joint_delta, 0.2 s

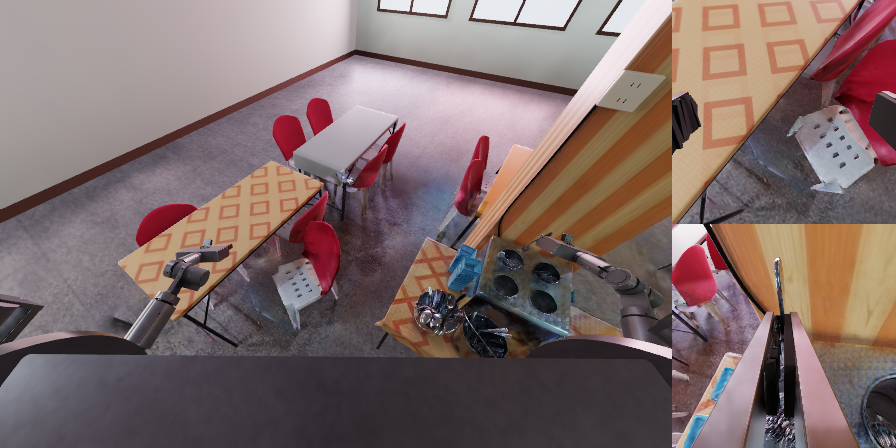R joints 77 -51 -45 -77 54 38 -15, 607 -831 455, 84 -14 -52, -28 -94 -20, 2. L joints 82 81 -94 -81 12 44 -19, 640 535 337, 74 0 -67, 3 -100 3, 96. Torso joints 379. Base. Camera 60 -1 1200, 64 1 -77, 1 -100 0

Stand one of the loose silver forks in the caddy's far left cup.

R511496484535521472466498 B500500500
